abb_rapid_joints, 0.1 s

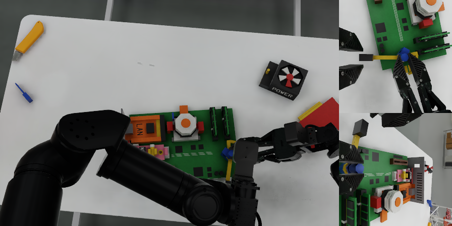R joints -39 -34 71 -44 -29 -36 65, 383 -114 65, -14 85 -51, 99 16 0, 18. L joints -67 8 -114 -107 135 -19 78, 279 -99 103, 25 -2 -97, -6 -100 0, 24. Camera 128 38 1158, 31 3 -95, 10 -99 0
T_ROB_R: MoveAbsJ [-38.7,-34.3,70.8,-43.6,-29.4,-35.5,64.8], vmax, fine, tool0;
T_ROB_R: g_MoveTo 17.6;
T_ROB_L: MoveAbsJ [-67.3,7.9,-114.5,-106.7,135.2,-19.1,78.5], vmax, fine, tool0;
T_ROB_L: g_MoveTo 23.8;

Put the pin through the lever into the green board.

T_ROB_R: MoveAbsJ [-38.7,-34.5,70.8,-43.9,-29.4,-35.3,64.7], vmax, fine, tool0;
T_ROB_R: g_MoveTo 30.4;
T_ROB_L: g_MoveTo 23.9;
